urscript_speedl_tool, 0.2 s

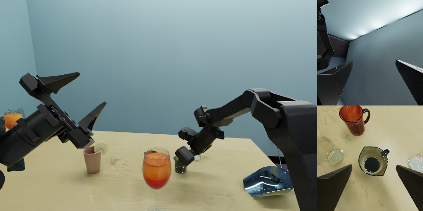R 108 355 632, -44 82 38, 65 0 76, 85. L -156 46 377, 71 -57 42, -68 -71 20, 86. Camera 413, 0 20 98, 100 0 0

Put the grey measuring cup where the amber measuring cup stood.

speedl(in_tool([-0.005, -0.014, 0.097, 0.02, -0.01, -0.01]), a=5) # right
rq_move(1) # right
speedl(in_tool([0.000, 0.000, 0.000, 0.00, 0.00, 0.00]), a=5) # left
rq_move(0) # left
